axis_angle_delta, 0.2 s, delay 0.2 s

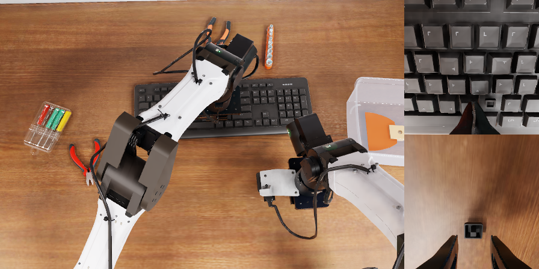R 223 -186 35, 2 1 -100, 100 5 3, 27. L 411 -14 34, 6 1 -100, 2 -100 -1, 0. Camera 27 35 897, 36 -2 -93, -3 -100 1

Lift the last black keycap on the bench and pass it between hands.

right position: 0.0 -0.2 -1.4; rotation: -0.31 0.83 -0.46 2.1; gripper: 2.7
left position: -0.2 -0.1 -0.6; rotation: -0.66 0.76 0.00 0.7
